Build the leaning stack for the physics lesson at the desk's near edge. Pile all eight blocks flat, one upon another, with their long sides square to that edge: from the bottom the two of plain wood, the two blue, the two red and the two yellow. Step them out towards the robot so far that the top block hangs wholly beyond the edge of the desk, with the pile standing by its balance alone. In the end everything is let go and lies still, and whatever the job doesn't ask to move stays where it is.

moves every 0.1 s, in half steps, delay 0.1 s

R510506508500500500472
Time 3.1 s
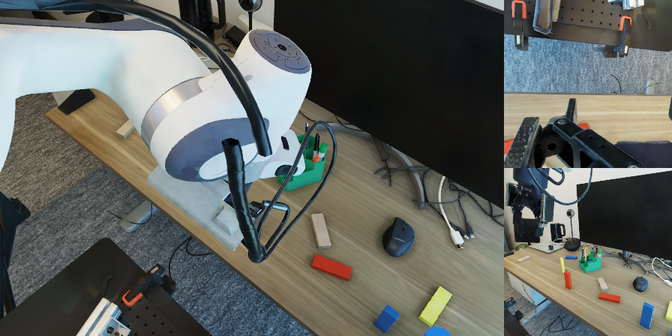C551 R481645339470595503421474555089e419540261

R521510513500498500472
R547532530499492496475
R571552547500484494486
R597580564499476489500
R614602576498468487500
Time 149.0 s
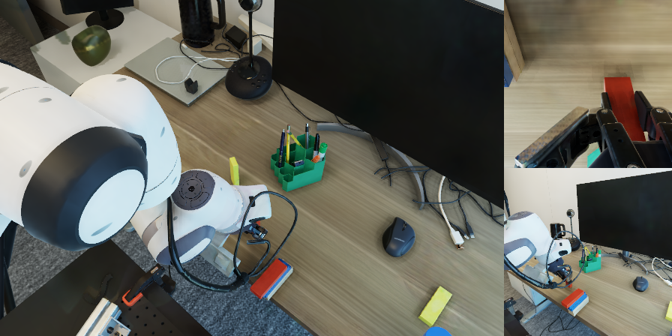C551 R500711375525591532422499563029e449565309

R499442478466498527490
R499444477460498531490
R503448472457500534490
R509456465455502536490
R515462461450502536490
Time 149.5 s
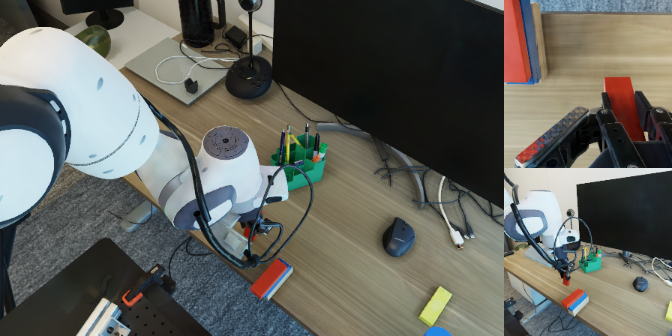C551 R498702369505599510422498562029e439557307

R520468458448500536490
R524472459447500533490
R529478463447500533490
R533486463445500532490
R538492460445500532490
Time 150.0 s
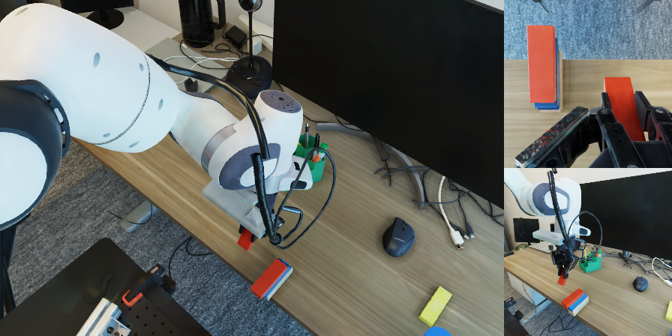C551 R497695360480596483423495563029e441560308

R541496459443500532490
R544498458443498532490
R544498458443498532490
R544498456443496532490
R542500455443496534490
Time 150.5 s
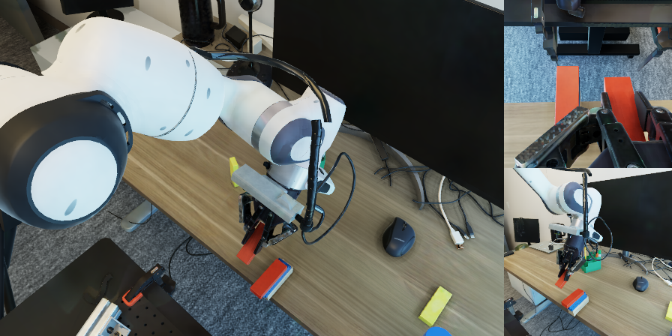C551 R499692351458580457425496566029e451574316

R543504453444494534490
R541508452444494534490
R542518457450494530490
R538524462456494525490
R533532475467492518490
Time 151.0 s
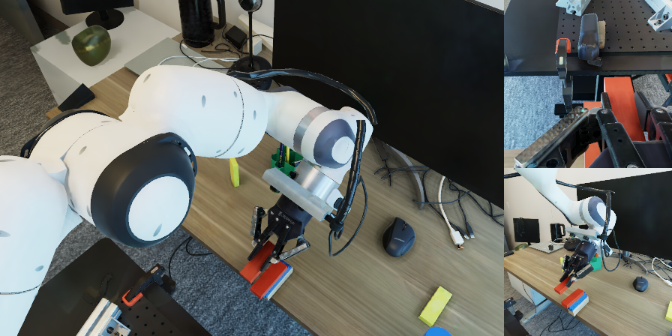C551 R502693340441551438426497568029e462596322

R530534485475492511490
R525532496482492503490
R521526501487492500490
R518518504490492499490
R514512502491492497490
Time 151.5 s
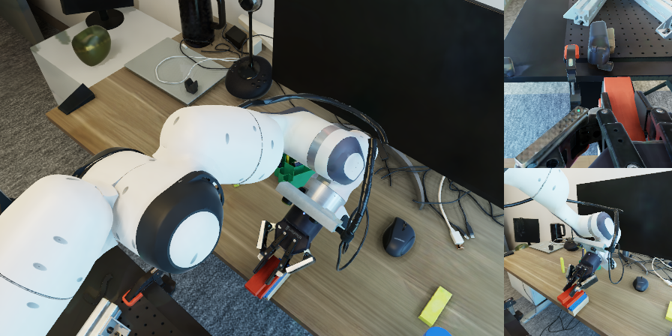C551 R504699339439545435426497567029e467609323

R513506500491492497490
R511502499491494497490
R511498497491494497490
R511498497491494497490
R511496497491494497490
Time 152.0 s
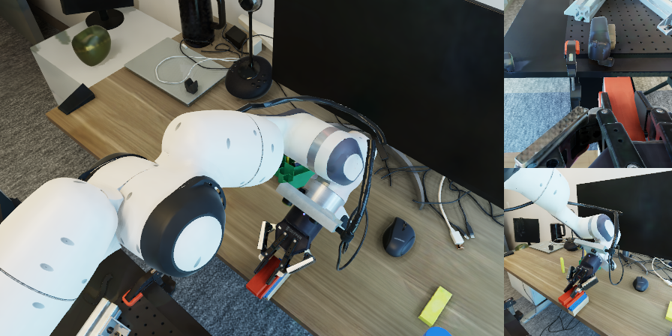C551 R505700339440546435426497567029e467612323

R509496497491494497490
R509500499492494497490
R508500503495496496490
R507500504
R504498506
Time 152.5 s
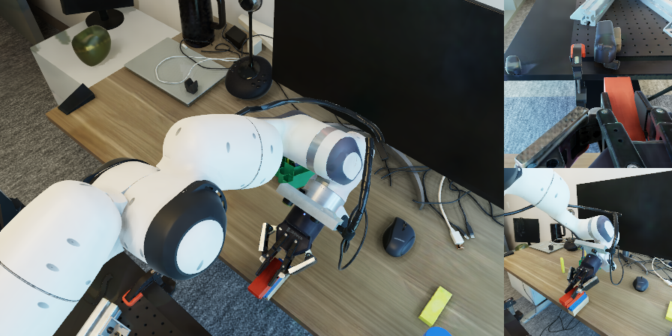C551 R506700338442543431424500564029e468615323

R501496504
R499496502
hold
hold
hold
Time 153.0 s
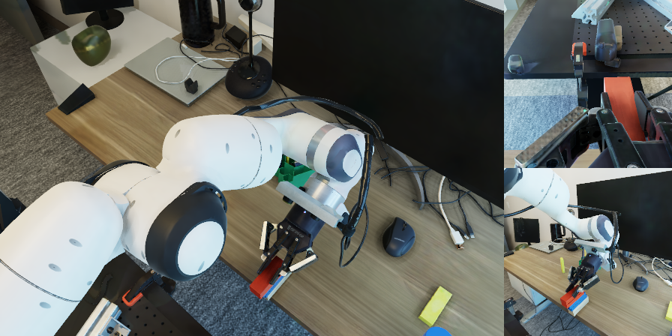C551 R506700339442543431424501565029e468615323

hold
hold
hold
hold
hold
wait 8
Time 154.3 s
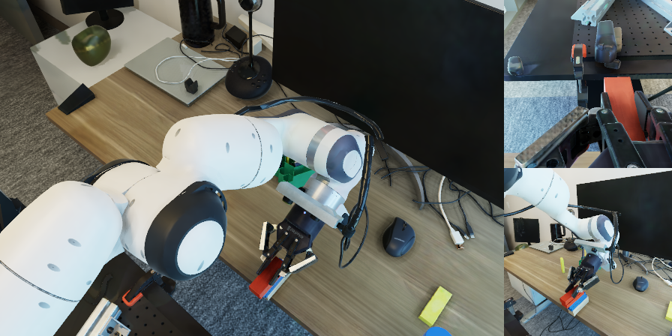C551 R506700339442543431424501565029e467615323

hold
R499504502
R501504503
R502504501
R504504501
R504504501
R502504501
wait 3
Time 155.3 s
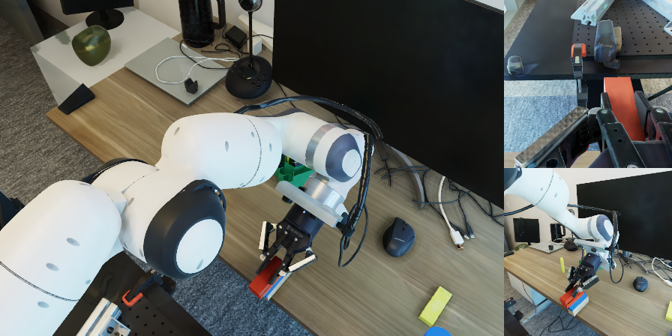C551 R506700339442544431424501565029e467614324

hold
R500502500500500500519
R500502500500500500519
R500502500500500500518
R500500500500500500516
R500500500500500500506
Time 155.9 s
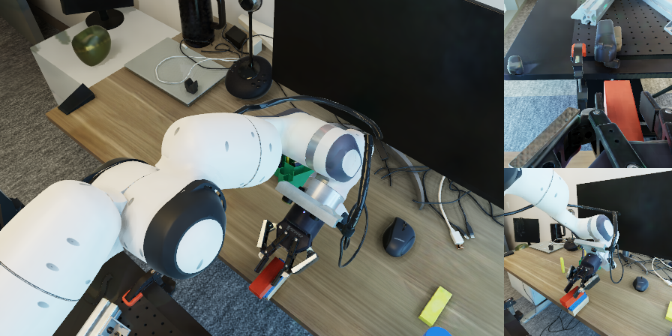C551 R506700339442544431424501565048e467614324

hold
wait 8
R500500500500500500507
R500500500500500500507
R500500500500500500505
hold
